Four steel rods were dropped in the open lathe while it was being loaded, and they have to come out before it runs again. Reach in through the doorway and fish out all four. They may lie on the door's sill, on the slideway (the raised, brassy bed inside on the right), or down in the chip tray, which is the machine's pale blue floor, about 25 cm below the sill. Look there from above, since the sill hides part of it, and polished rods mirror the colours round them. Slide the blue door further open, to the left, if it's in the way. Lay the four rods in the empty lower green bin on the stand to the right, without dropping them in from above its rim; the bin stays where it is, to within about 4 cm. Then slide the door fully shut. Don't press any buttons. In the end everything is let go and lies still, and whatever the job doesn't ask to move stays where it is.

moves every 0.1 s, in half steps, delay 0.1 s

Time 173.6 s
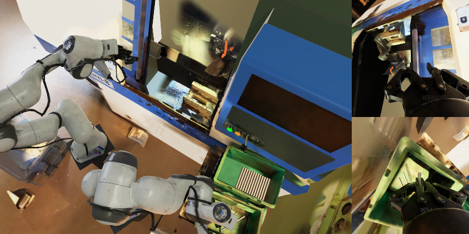C566 R550830260506600503480498598011e458690275 L452740440559570541438507578052e329713333

R526586502496494502490 L518516495505506486500
R524580505496494502490 L518516497505506488500
R524564507496494502490 L514512497503506490500
R527554508496494500490 L514512499502504494500
R529546508496494500490 L516510501
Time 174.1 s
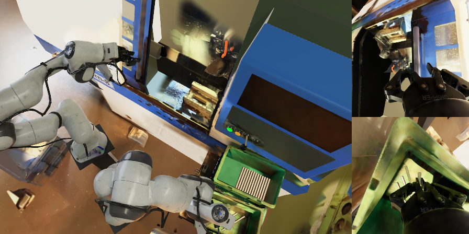C566 R550842260505600502479499598011e468693277 L455743441564565541440507580052e327713335

R529540508 L516510501
R529538508 L518510505
R529536508 L518512505
R528536506 L518512505
R528538506 L516512505
